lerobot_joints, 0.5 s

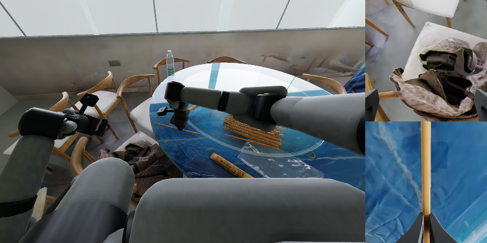R joints -55 1 -66 -84 6 87 -49, 471 69 75, -1 0 -100, 95 -31 -1, 5. L joints 31 53 62 -146 35 77 -35, 419 420 164, 65 4 -76, -18 -96 -21, 89. Torso joints 589. Base. Camera 61 60 549, 70 0 -72, 0 -100 0
{"right_j1.pos": -54.9, "right_j2.pos": 0.6, "right_j3.pos": -66.1, "right_j4.pos": -84.0, "right_j5.pos": 6.0, "right_j6.pos": 87.5, "right_j7.pos": -48.7, "right_grip.pos": 6, "left_j1.pos": 30.9, "left_j2.pos": 53.4, "left_j3.pos": 61.9, "left_j4.pos": -146.0, "left_j5.pos": 34.9, "left_j6.pos": 77.4, "left_j7.pos": -35.2, "left_grip.pos": 99, "t1.pos": 588.6, "forward.pos": 0.0, "left.pos": 0.0, "turn_left.pos": 0.0}

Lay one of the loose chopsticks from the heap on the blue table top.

{"right_j1.pos": -50.4, "right_j2.pos": -4.1, "right_j3.pos": -67.2, "right_j4.pos": -72.9, "right_j5.pos": 10.2, "right_j6.pos": 80.6, "right_j7.pos": -40.3, "right_grip.pos": 0, "left_j1.pos": 30.9, "left_j2.pos": 53.4, "left_j3.pos": 61.9, "left_j4.pos": -146.0, "left_j5.pos": 34.9, "left_j6.pos": 77.4, "left_j7.pos": -35.2, "left_grip.pos": 99, "t1.pos": 588.6, "forward.pos": 0.0, "left.pos": 0.0, "turn_left.pos": 0.1}
